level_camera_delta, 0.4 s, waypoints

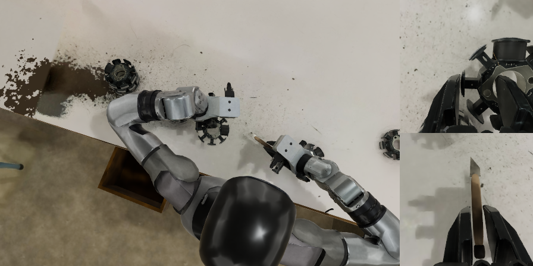R 179 764 105, -56 69 46, 60 -4 80, 12. L 34 745 177, 36 93 -5, -7 -3 -100, 32. Camera 818, -1 98 18, 100 1 0

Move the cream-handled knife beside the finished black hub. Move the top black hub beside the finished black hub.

R485500499501494499488 L501534499500501500468
